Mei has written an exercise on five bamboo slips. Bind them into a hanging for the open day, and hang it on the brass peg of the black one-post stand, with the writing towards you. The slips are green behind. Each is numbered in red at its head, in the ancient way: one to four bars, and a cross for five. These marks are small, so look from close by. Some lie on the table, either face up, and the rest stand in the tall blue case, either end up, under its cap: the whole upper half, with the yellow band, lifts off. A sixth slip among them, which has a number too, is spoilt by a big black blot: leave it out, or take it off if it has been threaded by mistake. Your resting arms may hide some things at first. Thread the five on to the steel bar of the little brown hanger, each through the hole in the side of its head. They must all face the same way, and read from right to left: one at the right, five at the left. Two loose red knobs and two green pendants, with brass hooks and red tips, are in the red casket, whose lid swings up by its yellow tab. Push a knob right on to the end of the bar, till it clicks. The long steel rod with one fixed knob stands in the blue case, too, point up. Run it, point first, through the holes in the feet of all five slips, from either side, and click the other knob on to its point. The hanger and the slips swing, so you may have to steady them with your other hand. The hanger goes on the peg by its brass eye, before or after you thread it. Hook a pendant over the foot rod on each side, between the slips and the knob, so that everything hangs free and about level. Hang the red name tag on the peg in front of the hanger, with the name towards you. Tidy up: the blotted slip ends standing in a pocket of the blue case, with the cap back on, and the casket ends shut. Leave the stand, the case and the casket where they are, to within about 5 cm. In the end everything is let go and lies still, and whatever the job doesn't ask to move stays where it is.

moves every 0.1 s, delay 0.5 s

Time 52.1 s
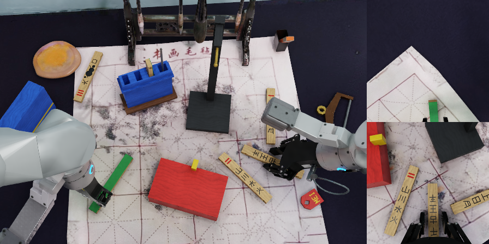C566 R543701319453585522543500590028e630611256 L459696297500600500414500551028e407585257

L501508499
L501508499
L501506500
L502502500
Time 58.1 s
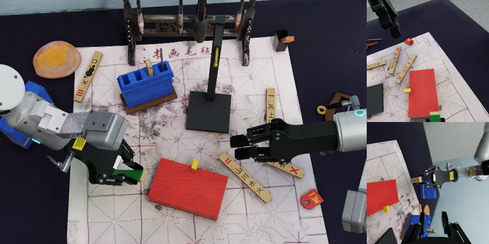C566 R519650305405530496470406519028e634607252 L481674301567571479468501405018e403589253

R489485497512488504500 L507494501486488495490
R493491499507493502500 L507493501485489495490
R497496500 L506494501485490495490
L507494501486490495490
L508494500485491495490
L507493500484491494490
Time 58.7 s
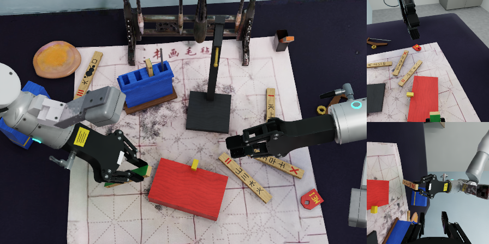C566 R517646303405527486473404500028e631609255 L485671302575563478483487402017e403591253

Re500493502 L508494501484491494490
Re500492503 L508494501485492494490
L508493502485492494490
L509493503484492494490
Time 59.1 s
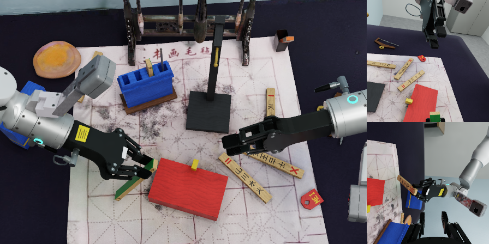C566 R515644303405526483474403495028e630609257 L488667303583551478496467406017e403594253

L509493502484493493490
L509493502484493492490
L509493503484493493490
L509493503484494493490
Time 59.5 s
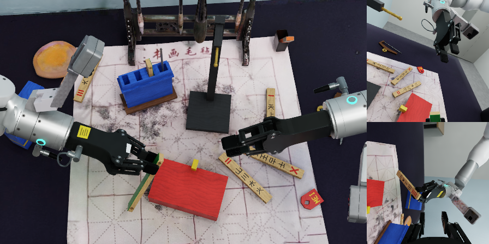C566 R515644303405526483475403496028e630608257 L491664304591537480503446416017e403597253

L510492503485494492490
Re500493502 L510492504484494491490e500517497
Re500492503 L510493504484494491490e500518496
L510492505484493491490
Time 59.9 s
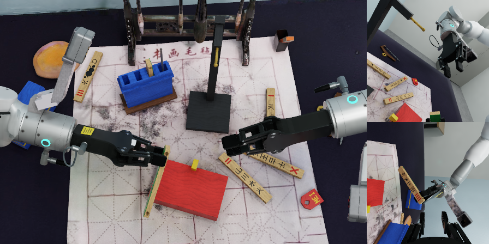C566 R515644303405526483474403495028e630607257 L494660305596521484505428431017e404601254

L509492505484494491490
L510492504485495491490
L511493504485495491490
L510492502486496492490e499516493
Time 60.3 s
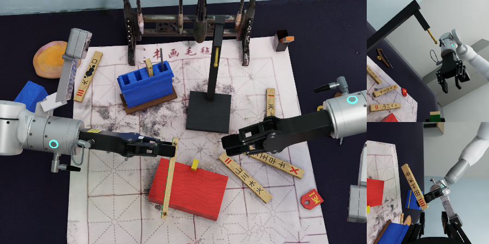C566 R515644303405526483475403495028e630606258 L498656307599505490500414450017e405606254

L509494501488497493490e498516492
L506494503490496493490
Re500493502 L504498500494498497490
Re500492502 L504498499495499498490
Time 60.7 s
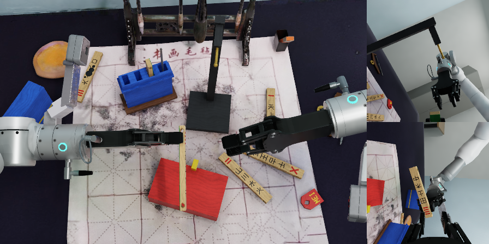C566 R515644303405526483474403495028e630605258 L502651311599489501490405470017e405611253

L504495502493498496490
L505496501492498495490e499512493
L506496501492498495490e499514491
L503497500495498497490
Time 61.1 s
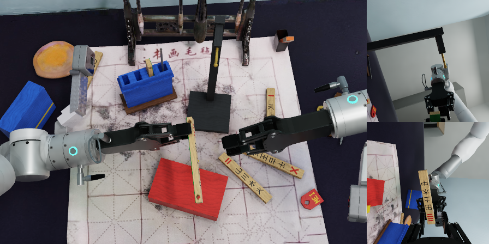C566 R515644303405526483475403495028e630605258 L505649313598480509482403484017e405616251

L501499498
hold
hold
hold
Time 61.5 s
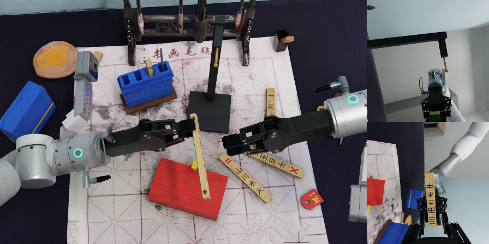C566 R515644303405526483474403495028e630603258 L506647314596476514477403493018e404618249

R492503498
R486505497
R486505495499500500500
R489505496
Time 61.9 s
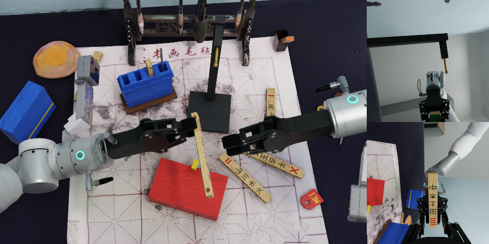C566 R515644303405526483474403495028e630604259 L506647314595475516475403495018e404620248

R492504497
R493503498
R493503498
R493503497
R493503497
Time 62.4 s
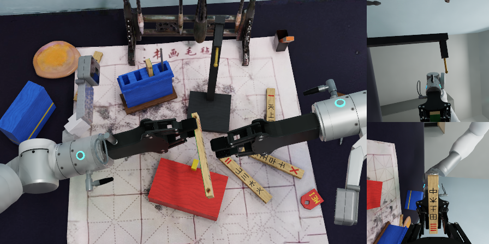C566 R511645302405526484474403495028e628604260 L507647313595475516475403495018e404620248

R494503498
R497502499
R499502499
R500502500500501500471
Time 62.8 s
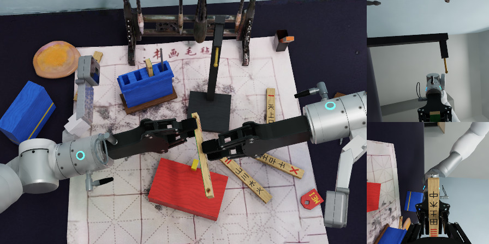C566 R508646302405526484474403495028e627605261 L507647313595475516475403495018e404620248

R500502500500501500471
R501502499500500500483
R501502499499500500483
R501502499499500500483
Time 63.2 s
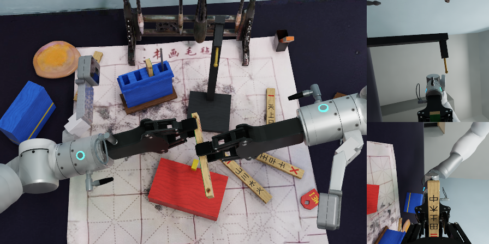C566 R506647301405526483474403495028e626605262 L507647313595475516475403495018e404620248

hold
hold
hold
hold
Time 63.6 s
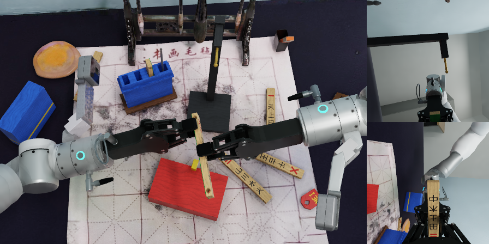C566 R506647301405526484475403495018e626605262 L507647313595475516475403495017e404620248

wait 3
L500500501500500500514
L500500501500500500511
L500500501500500500509
R499498502
R499498502
R499498501
R499498501
R499498501
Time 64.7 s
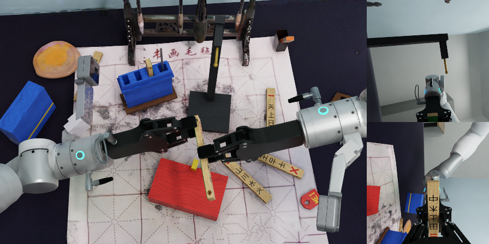C566 R506648301405526484475403496018e626606262 L506647314595475516475403495027e404620248

R499498501 L486504497502501501500
R499498501 L472508496503502502500
R500499502 L474508500
R512508502501501493490 L487506501506502506500e497501495
R525517502502501487490 L494505499510505509500e500500500
R522512501501501490490 L494501503508503506500
R522512501501501490490 L496501503508504507500
R526517500501500486490 L497502501511506509500
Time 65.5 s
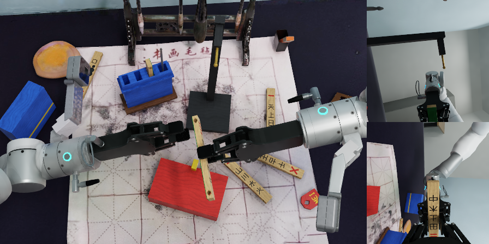C566 R506648301405526484475403496018e627605261 L500648312596475514476403493028e403619247

R521513501501500489490 L498500502508504507500
R521512501502501490490 L498501502508504507500
R527518500501501487490 L498503500511506509500
R521513501501501490490 L499500503508504507500e502499503
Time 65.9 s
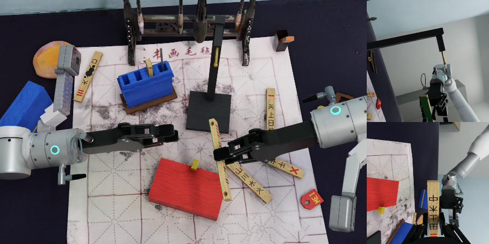C566 R514654302409540486460408494018e629602259 L498650312599485506486402483028e402618247

R520512501501500490490 L499500503508504507500e502499502
R526517501501500487490 L499502501511505508500
R521513501501501490490 L500500502509504506500
R521513500501501490490 L500499502509505506500
